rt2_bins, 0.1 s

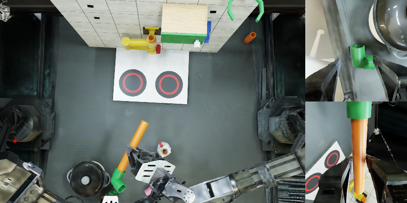R -73 63 226, 43 70 -57, 17 56 81, 21. L -283 168 52, 12 33 -94, 99 -11 9, 55. Camera -2 0 949, 9 1 -100, 1 -100 -1

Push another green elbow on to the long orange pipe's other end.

0 128 128 128 128 128 128 255 129 129 125 128 127 128 47
